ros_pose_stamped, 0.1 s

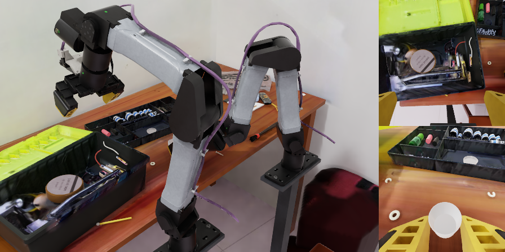R 305 -19 41, 89 14 -43, 16 -99 1, 29. L 277 276 305, 46 1 -89, 0 -100 -1, 93. Camera -482 670 733, 62 -60 -51, -69 -72 0
right_pose: {position: {x: 0.3051, y: -0.0187, z: 0.0406}, orientation: {x: -0.844, y: -0.068, z: -0.531, w: 0.038}}
right_gripper: {position: 0.0286}
left_pose: {position: {x: 0.2765, y: 0.2759, z: 0.3052}, orientation: {x: -0.972, y: 0.000, z: -0.235, w: 0.006}}
left_gripper: {position: 0.0930}

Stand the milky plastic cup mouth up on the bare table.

right_pose: {position: {x: 0.3070, y: -0.0167, z: 0.0385}, orientation: {x: -0.839, y: -0.072, z: -0.538, w: 0.039}}
right_gripper: {position: 0.0253}
